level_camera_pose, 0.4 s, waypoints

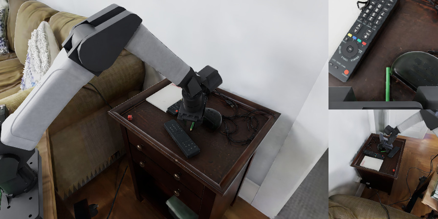R 83 511 531, 13 85 50, 95 3 -30, 33. Camera 526, -2 64 77, 100 2 0
R521628383513585550595503470033

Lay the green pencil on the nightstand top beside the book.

R523629384516585550595501468034
